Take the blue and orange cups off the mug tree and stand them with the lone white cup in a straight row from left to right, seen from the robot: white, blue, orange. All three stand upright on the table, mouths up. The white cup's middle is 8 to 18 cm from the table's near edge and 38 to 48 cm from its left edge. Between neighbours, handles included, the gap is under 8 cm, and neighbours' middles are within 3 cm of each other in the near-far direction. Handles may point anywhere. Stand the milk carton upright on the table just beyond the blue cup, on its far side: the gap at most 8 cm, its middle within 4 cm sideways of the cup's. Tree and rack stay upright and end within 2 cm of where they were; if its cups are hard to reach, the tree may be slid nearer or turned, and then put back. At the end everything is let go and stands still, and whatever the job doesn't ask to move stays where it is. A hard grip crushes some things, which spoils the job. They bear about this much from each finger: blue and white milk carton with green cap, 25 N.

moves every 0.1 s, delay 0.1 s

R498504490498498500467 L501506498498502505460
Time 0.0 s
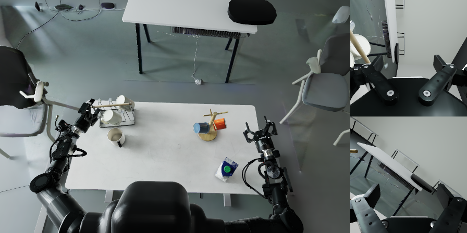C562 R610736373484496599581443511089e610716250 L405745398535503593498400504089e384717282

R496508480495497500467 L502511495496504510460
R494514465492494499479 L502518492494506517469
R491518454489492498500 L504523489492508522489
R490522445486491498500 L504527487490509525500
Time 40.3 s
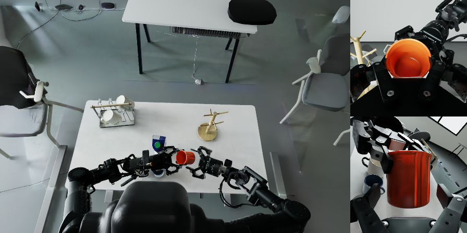C562 R524758326415533541523453585088e613704256 L524751325598491518518504402067e408732292

R519494492 L502510501498499504490
R520493491 L503520502496498508490
R518495494 L506533503493496513490
R515497497 L509542503491495517490
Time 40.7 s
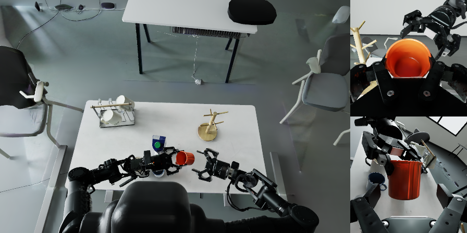C562 R531754323415533541523453585088e615698252 L524758326598502521521501402067e408732292

R511499503 L508547499490495520490
R509501506 L507549497490494522490
R508500509 L501548496492494523490
R509500510 L496545497493495523490
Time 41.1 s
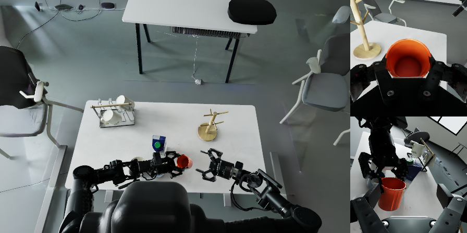C562 R535754323415534541523453585088e615696251 L525780326589536527531496405067e413732294

R512500513 L491542497493495522490
R514500515 L488539497494495521490
R513500515 L489535496496496517490
R512500513 L492530496498497512490
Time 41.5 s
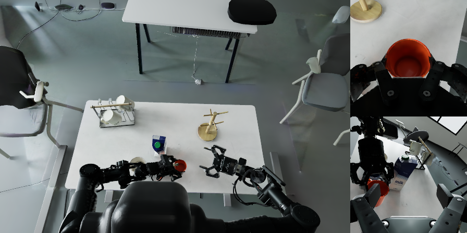C562 R540754328415534541523453585088e615697253 L520798325571565529539499408067e418733295

R509500510 L497524497499499506490
R507500508 L500520498
R504499504 L501511500
R502499502 L501504499
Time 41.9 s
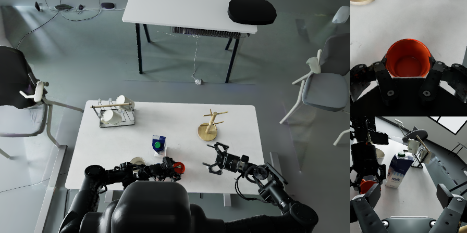C562 R543754331415534541523453585088e614698254 L518807325565570529541501409067e422734295

hold
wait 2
L501503500
L500506500
L500506500
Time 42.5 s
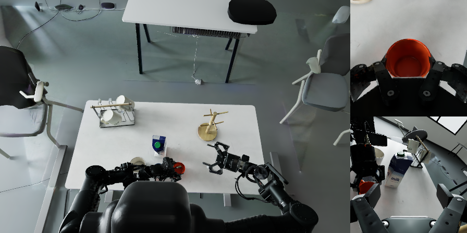C562 R544754331415533541523453585088e614698254 L519808325565570529541501409067e423735294

L500505500
L500504500
L500505499
L501505499
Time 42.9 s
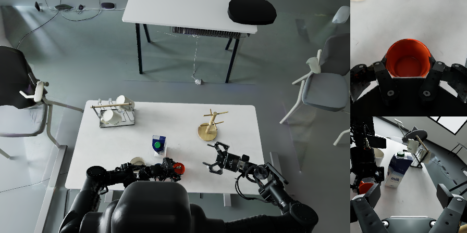C562 R544754331415533541523453585088e614698254 L519810325565570529541501409067e424736294

L501505499
L500506499
L498508499
L497509499
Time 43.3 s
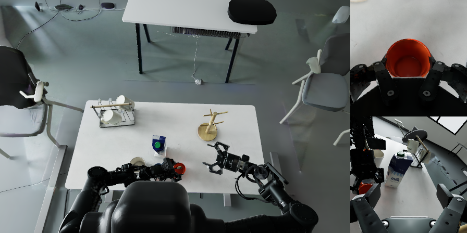C562 R544754331415533541523453585088e614698254 L520811325566569530540501409067e425736294

L500500500500500500490
L500500500
hold
hold
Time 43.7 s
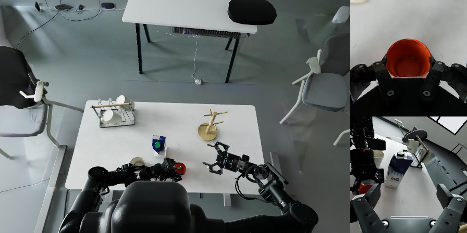C562 R544754331415533541523453585088e614698254 L520811325566569530540501408067e425736294

hold
L499501500500500500523
L499501500500500500523
L499501500500500500519
L500500500500500500505
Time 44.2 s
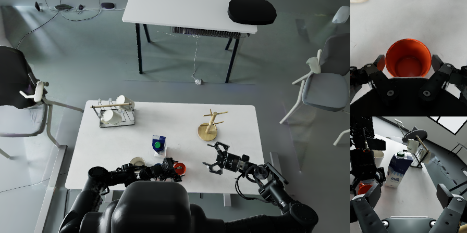C562 R544754331415533541523453585088e614698254 L520811325566569530540501409086e425736294

hold
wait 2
L495493498
L491486496
L484478495
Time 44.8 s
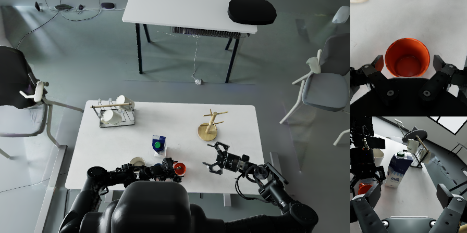C562 R544754331415533541523453585088e614698254 L519809324566569529540501408088e423736294

L479472494
L465474496500495499500
L454477498499491499500
L444480503498489500500
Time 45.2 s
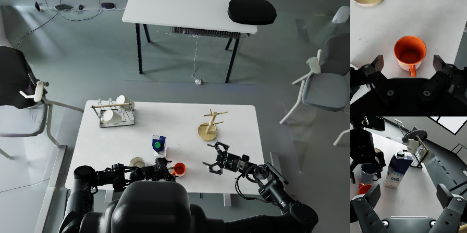C562 R544754331415533541523453585088e614698254 L509799322566568532544500410088e410732293

L441478509499489499500
L439476513500488500500
L438475514500487501500
L440473515500487501500
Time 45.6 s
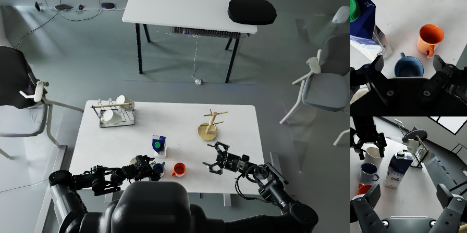C562 R544754331415533541523453585088e614698254 L486789325560568541558498419088e391723286

L440473515500487501500
L443473514501487501500
L444473512501487502500
L453477509501489502500
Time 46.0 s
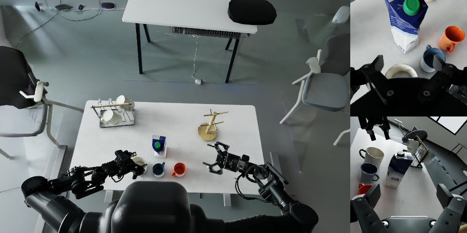C562 R544754331415533541523453585088e614698254 L463778331552569551572498431088e378710277

L460480507501490502500
L472485504501493501500
L480489503501495501500
L490495501
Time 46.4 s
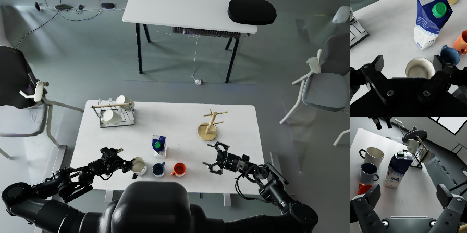C562 R544754331415533541523453585088e614698254 L449771334543569558580500440088e372700270

L497498501
hold
hold
hold
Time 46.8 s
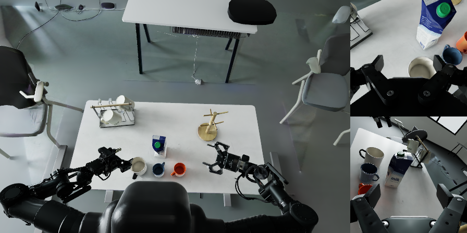C562 R544754331415533541523453585088e614698254 L447770334542569559581501441088e372699269

hold
hold
hold
hold
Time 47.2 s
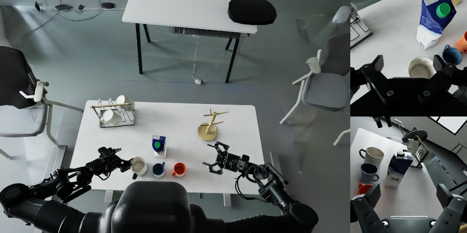C562 R544754331415533541523453585088e614698254 L447770334542569559581501441088e372699269

hold
hold
hold
hold
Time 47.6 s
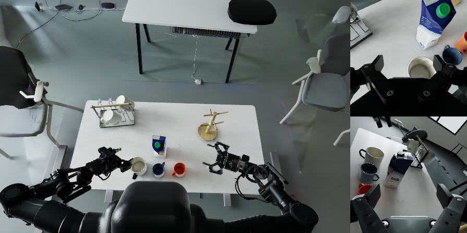C562 R544754331415533541523453585088e614698254 L447770334542569559581500441088e372699269

hold
hold
hold
hold
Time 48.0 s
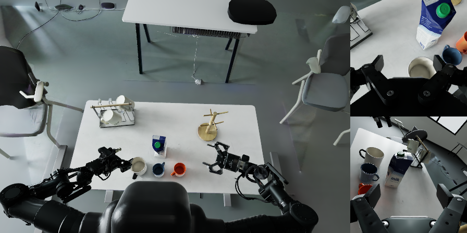C562 R544754331415533541523453585088e614698254 L447770334542569559581500441088e372699269

done
